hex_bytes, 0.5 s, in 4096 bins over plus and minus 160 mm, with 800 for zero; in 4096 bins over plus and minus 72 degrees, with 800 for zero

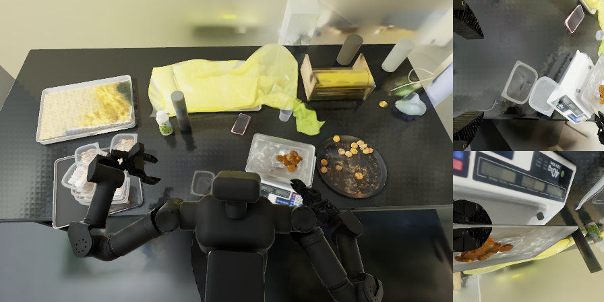R 349 1173 435, -46 41 79, 12 -85 51, 3. L -318 1115 464, 67 74 8, 29 -16 -94, 105. Camera 1327, 1 89 46, 100 -1 0

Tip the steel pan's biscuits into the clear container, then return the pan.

B0B897BAA858915716FFF800800800800800800000
